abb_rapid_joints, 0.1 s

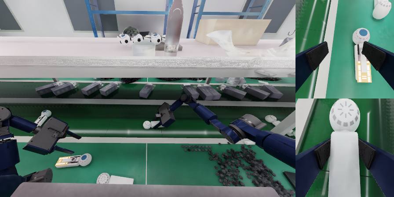R joints -31 89 53 -29 66 77 -88, 600 -50 17, -3 57 -82, 99 13 5, 50. L joints -108 -74 67 -118 -63 135 64, 396 404 91, 6 -58 -81, -100 -8 -1, 76. Torso joints 461. Base. Camera 114 0 636, 79 1 -61, 1 -100 1
T_ROB_R: MoveAbsJ [-30.5,89.5,53.2,-29.2,66.2,77.2,-87.8], vmax, fine, tool0;
T_ROB_R: g_MoveTo 50.3;
T_ROB_L: MoveAbsJ [-108.0,-74.4,67.1,-117.6,-63.3,135.0,64.2], vmax, fine, tool0;
T_ROB_L: g_MoveTo 76.0;
Set_torso [461.0];
Set_base [0.0,0.0,0.0];

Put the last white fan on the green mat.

T_ROB_R: MoveAbsJ [-30.3,89.2,52.8,-30.7,66.3,78.3,-86.3], vmax, fine, tool0;
T_ROB_R: g_MoveTo 8.4;
